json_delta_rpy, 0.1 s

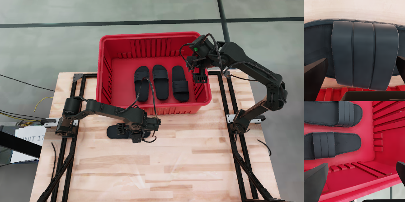R 236 -200 298, 49 25 -83, 86 -2 51, 78. L -6 98 58, 10 12 -99, -12 99 11, 80. Camera -299 1 1033, 43 0 -90, -2 -100 -1

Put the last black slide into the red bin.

{"right": {"grip": 1.00}, "left": {"position": {"x": 0.3, "y": 0.7, "z": -1.5}}}
